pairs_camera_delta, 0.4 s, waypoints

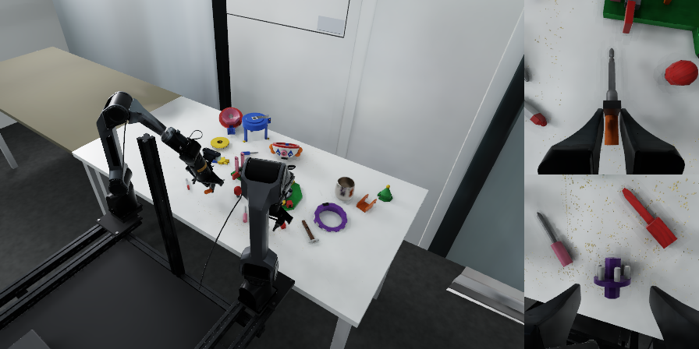R 11 160 1203, -22 70 67, 84 49 -23, 74. L -199 40 1347, 18 54 82, 85 34 -41, 17. Camera 948, 1 -77 -63

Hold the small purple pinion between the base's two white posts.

R: position x=-10 y=+25 z=+24 rotation rx=+0.3 ry=-0.4 rz=-0.3 grip=-1 | L: grip=-12
